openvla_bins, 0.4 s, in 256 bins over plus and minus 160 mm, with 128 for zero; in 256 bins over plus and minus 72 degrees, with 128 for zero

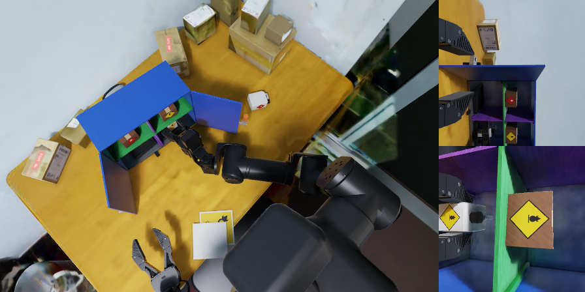R -198 -96 1053, -66 -59 46, 73 -64 22, 44. L -235 285 862, -52 -81 27, 85 -50 16, 60. Camera 1028, 0 -31 -95

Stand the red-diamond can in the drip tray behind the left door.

128 128 128 128 128 128 170 128 128 128 128 128 128 141
